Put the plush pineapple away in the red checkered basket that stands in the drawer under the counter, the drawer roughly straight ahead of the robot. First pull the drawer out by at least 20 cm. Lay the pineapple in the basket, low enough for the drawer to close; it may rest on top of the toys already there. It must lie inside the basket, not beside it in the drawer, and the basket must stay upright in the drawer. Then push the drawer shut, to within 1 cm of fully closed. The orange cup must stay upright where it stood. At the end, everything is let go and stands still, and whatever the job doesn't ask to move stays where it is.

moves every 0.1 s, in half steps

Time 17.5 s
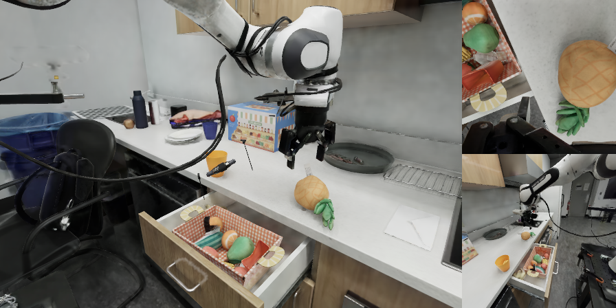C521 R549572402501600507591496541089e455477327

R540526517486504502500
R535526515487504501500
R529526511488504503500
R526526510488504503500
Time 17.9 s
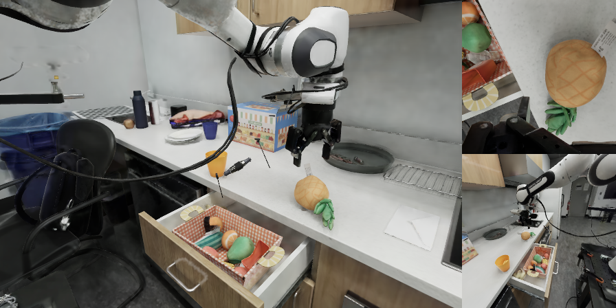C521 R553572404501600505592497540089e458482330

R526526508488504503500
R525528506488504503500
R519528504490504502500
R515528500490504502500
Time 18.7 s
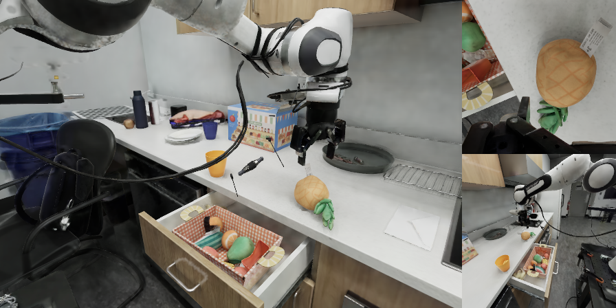C521 R557573406501600502592499539089e461488332

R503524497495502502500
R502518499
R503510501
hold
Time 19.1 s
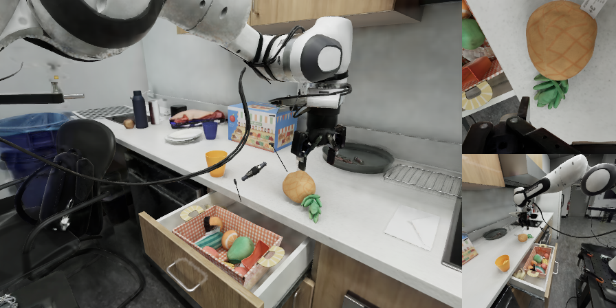C521 R557576405500600500592500538089e463490333

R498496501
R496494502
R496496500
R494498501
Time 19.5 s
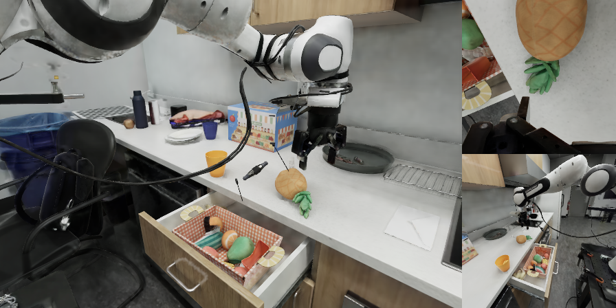C521 R558576406500600500592500538089e463490333

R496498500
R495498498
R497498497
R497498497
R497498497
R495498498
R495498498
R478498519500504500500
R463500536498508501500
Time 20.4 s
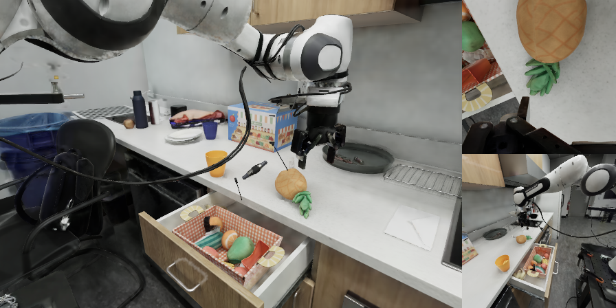C521 R557575407500600501593500537089e462490333

R453500547498512501500
R462502539497508499500
R469500534499508498500
R478500525499508498500
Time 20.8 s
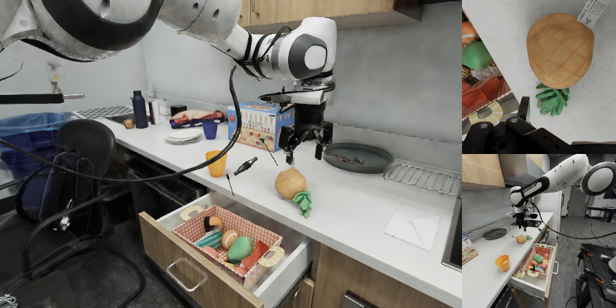C521 R550575413499600500594501533089e460490336

R483502521499508498500
R484502518499506498500
R486502517
R486502517499504498500
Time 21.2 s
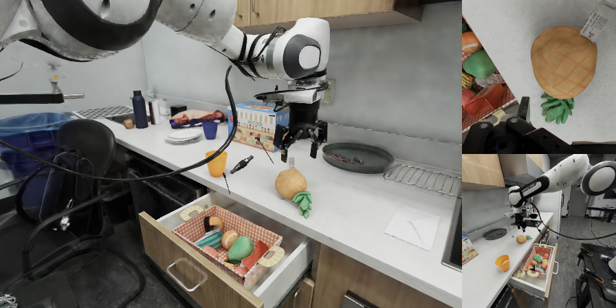C521 R548575416499600500595501531089e459490337

R488502516499506498500
R489502516
R489502516
R493502510
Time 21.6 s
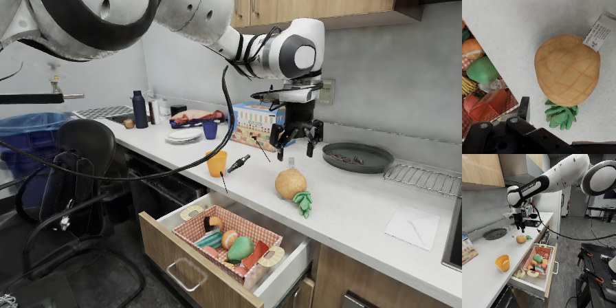C521 R546575418499600500596501529089e459490337

R498502505
hold
hold
hold
hold
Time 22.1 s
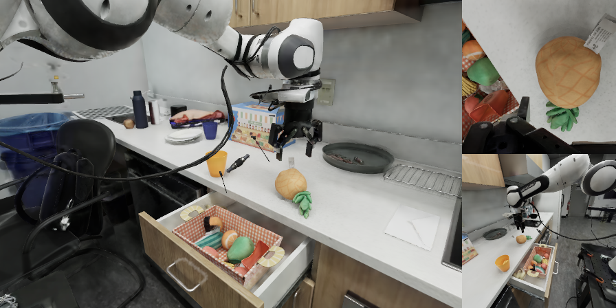C521 R545575419499600500596501529089e458490338

hold
R502502504
R500504504
R500504504
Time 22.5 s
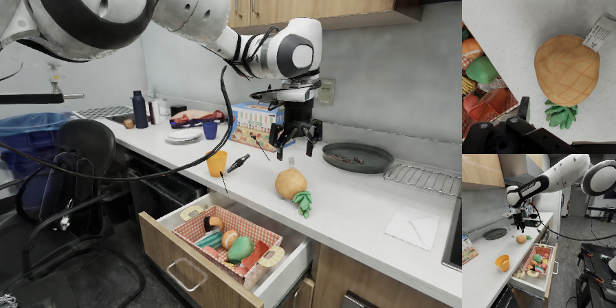C521 R546575419500600499596500529089e458490338

R500504504
R501504502
R501504502
R501504502
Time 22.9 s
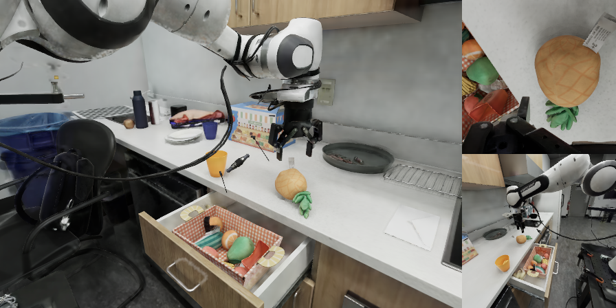C521 R545575419500600500596500528089e458490338

R501504502
hold
hold
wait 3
R499526513500492500500
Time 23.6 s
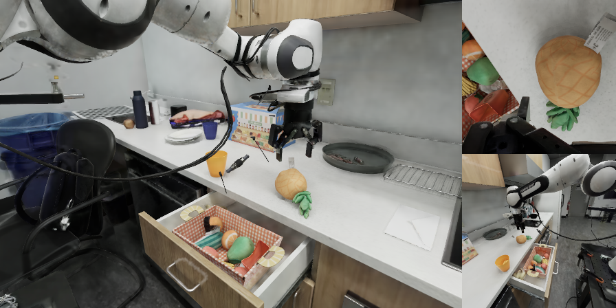C521 R545576419500600500596500528089e458491338

R496554526500484500500
R496566530500480500500
R498582525502484499500
R502586519502490499500
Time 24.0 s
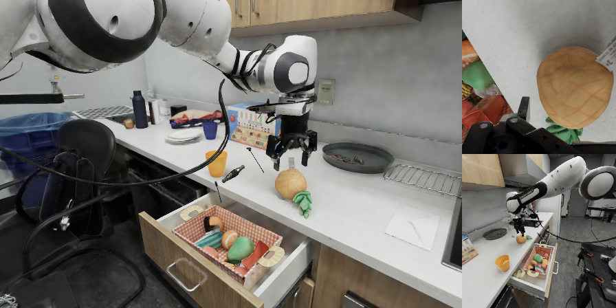C521 R544585421500600499594501534089e458494340

R504578514502494499500
R503570507
R502552505
R501538506
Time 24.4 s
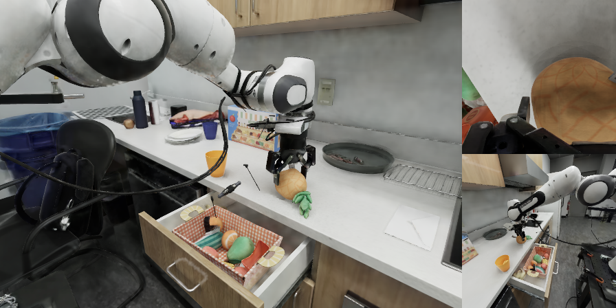C521 R545596422500600499594500535089e460499342

R500520504
R500508504
R498500505503496501460
R498498505503496501460
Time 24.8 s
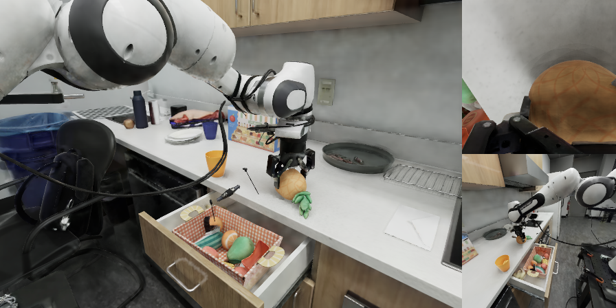C521 R545598422500600499594500535083e460500343

R497498503503496501460
R497498503503496501460
R499498503501498502460
R498500501501498502460
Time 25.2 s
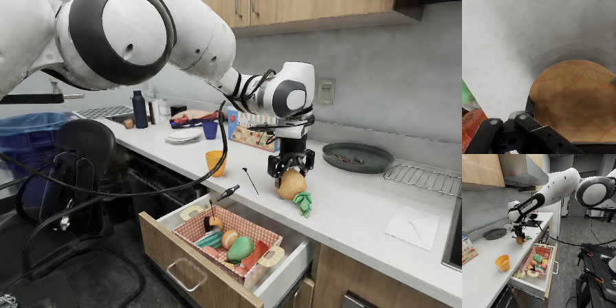C521 R545598422500600499593500536078e460500343

R498500501501498502460
hold
hold
hold
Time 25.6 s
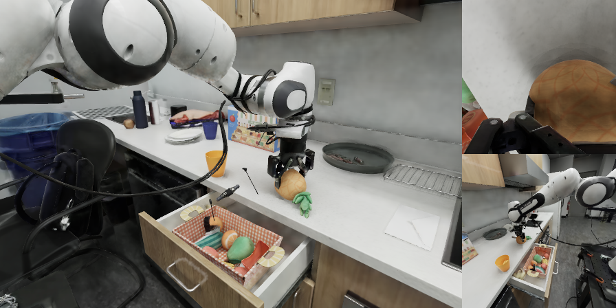C521 R545598422500600500593500537078e460500342

hold
R498454501
R498408501
R497412499
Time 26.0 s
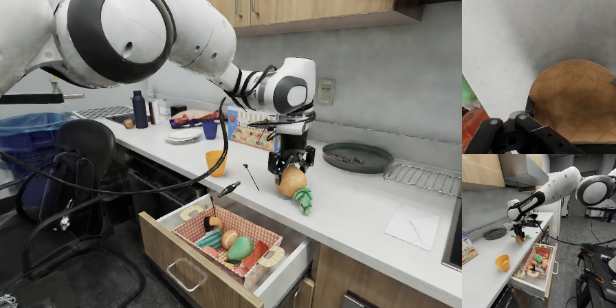C521 R545593423500600501593499537078e460499342

R496430495
R496462491
R497488488
R497498488
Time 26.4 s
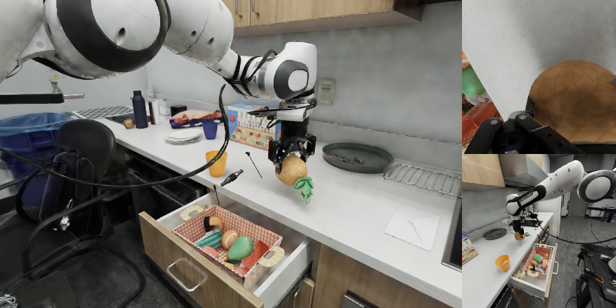C521 R545587424500600502593499537078e459496341

R498498490
R500498491
R501496493
R503496497
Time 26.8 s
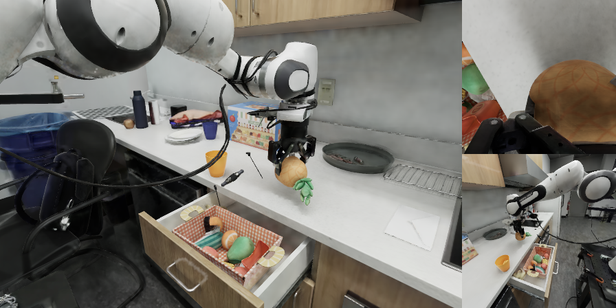C521 R544587422499600500593501537078e459496341

R502496499
R501496502
R499496503
R499498503
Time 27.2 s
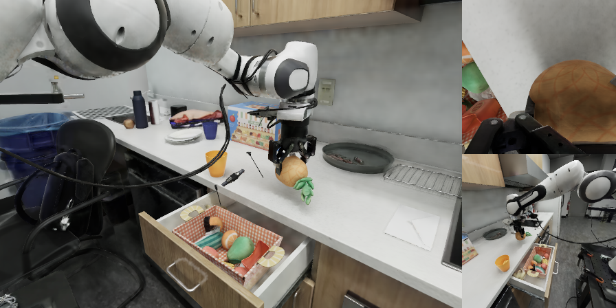C521 R545587422499600500593501537078e459496341

hold
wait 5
R472502491500498500490
R445504479500494500490
R417504467500490500490
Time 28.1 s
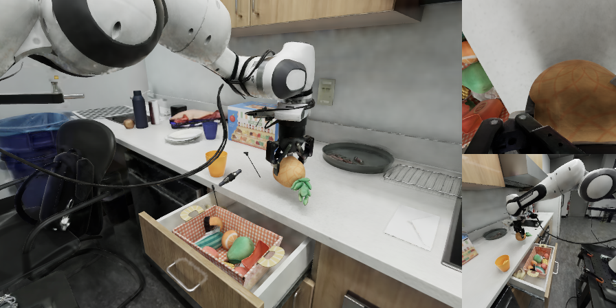C521 R542587422499600499593501538078e457494341

R426500467501492497490
R419498460501490497490
R413498451501488497490
R404502446503486497490
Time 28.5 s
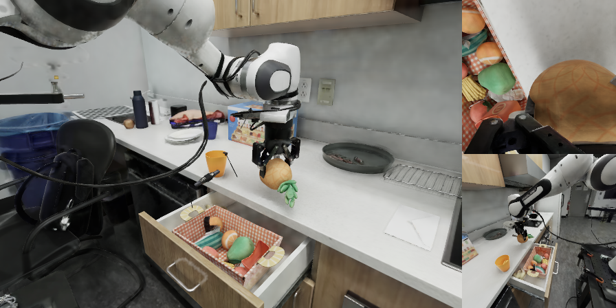C521 R531588419498600499591502541078e451485339

R422502452503488497490
R416502450502488495490
R414500449502486495490
R406502446502484495490
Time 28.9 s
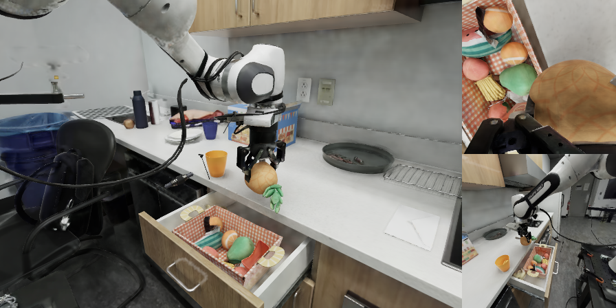C521 R520589415497600499589503545078e445476335

R424500453502486495490
R422498452501486493490
R419498451501484493490
R409500448501482493490
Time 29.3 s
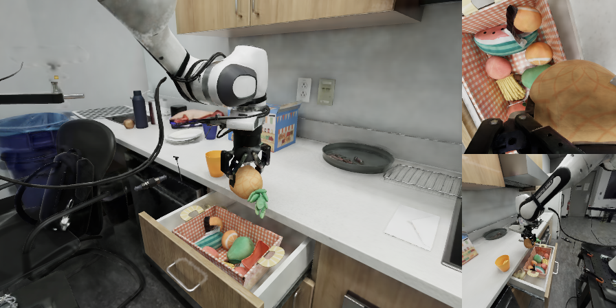C521 R509589410497600499587503549078e440469330

R424498457501486493490
R427512458501486493490
R429524457503486492490
R423538455503486492490
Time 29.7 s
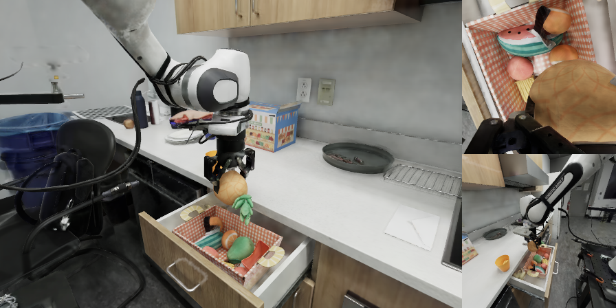C521 R499592405497600498585503553078e435465327

R438560460504486494490
R455576468504488494490
R472584477504490494490
R486592484504492494490
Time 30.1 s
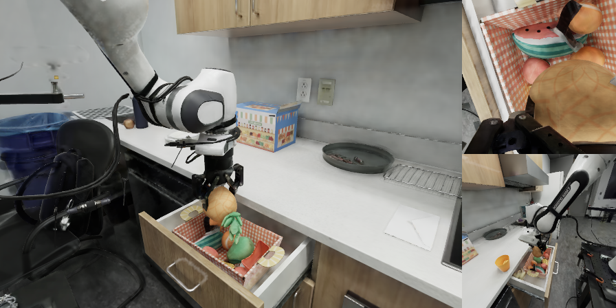C521 R492602400498600498583503556078e434465327

R495600494505494496490
R496586502505494496490
R499584503505494498490
R500584504505496498490e535540530
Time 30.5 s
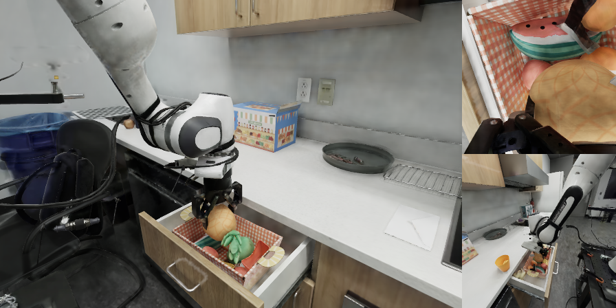C521 R492615398499600498583502556078e437470332

R501578506505496498490
R501574508505496498490
R504558509505496498490
R504546514505494498490
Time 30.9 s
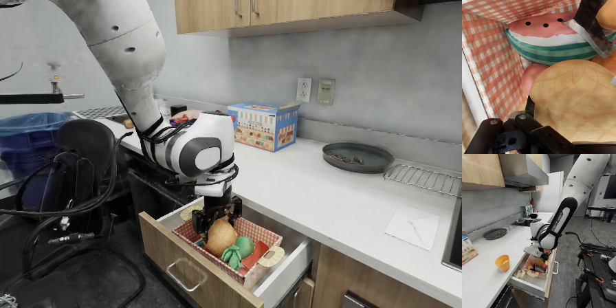C521 R491625396499600498583502556078e440474336

R503528516505494498490
R504516518505494498490
R501508517505494498514
R501506517505494498511
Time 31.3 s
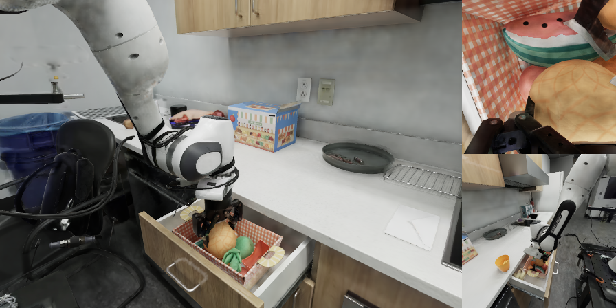C521 R492626397499600498583502556081e441476337

R500506515505494498511
R500506515505494498505
R500508511
R502506505
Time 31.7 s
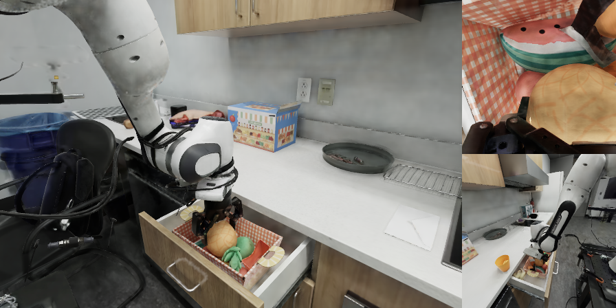C521 R492627398500600500582500557089e442476337

R503504501
hold
hold
hold
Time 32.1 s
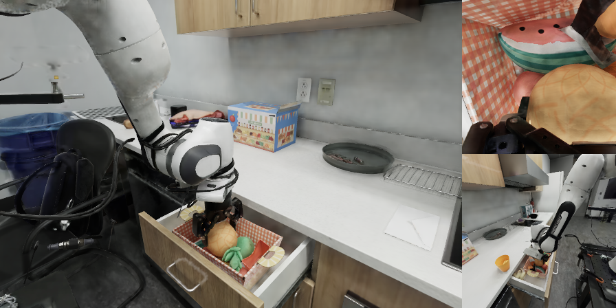C521 R492628398500600500581500558089e442477337

hold
R500452500
R500406500
R497362497
